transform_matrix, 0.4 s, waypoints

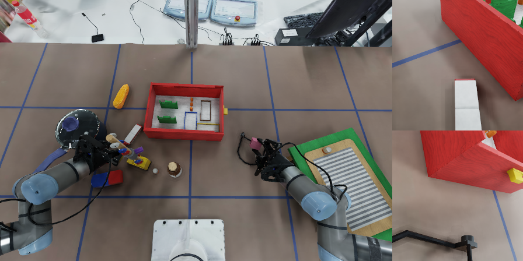R 400 -283 63, 75 28 -60, 66 -25 71, 49. L 405 288 50, 61 -36 -71, -51 -86 0, 41. Camera 188 -20 788, 36 -1 -93, 0 -100 1
right matrix: -0.049 0.662 0.748 0.400 0.928 -0.246 0.279 -0.283 0.369 0.708 -0.602 0.063; gripper: 0.049
left matrix: 0.605 -0.510 0.611 0.405 -0.363 -0.860 -0.359 0.288 0.709 -0.005 -0.705 0.050; gripper: 0.041

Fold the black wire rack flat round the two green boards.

right matrix: -0.049 0.662 0.748 0.366 0.928 -0.246 0.279 -0.296 0.369 0.708 -0.602 0.089; gripper: 0.050
